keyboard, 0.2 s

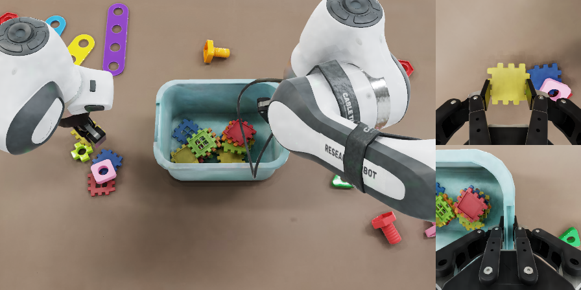R 130 756 350, -12 99 -1, 99 12 0, 14. L -265 802 354, -4 100 4, 74 5 -67, 50. Camera 856, 1 93 38, 100 -1 0

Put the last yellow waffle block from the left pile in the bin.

R> x14 L> a3 r40 w1 l2 x15
